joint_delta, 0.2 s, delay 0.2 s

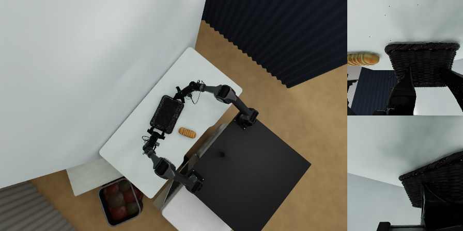R joints 8 146 -94 72 34 68, 509 -86 58, 32 62 -71, -88 48 1, 0. L joints 4 137 -76 -74 50 -42, 438 178 71, 23 -70 -67, 96 28 3, 67. Camera 305 151 1414, 9 -9 -99, -75 -66 0

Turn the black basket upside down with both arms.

R468490491441543526500 L540447548616515508523
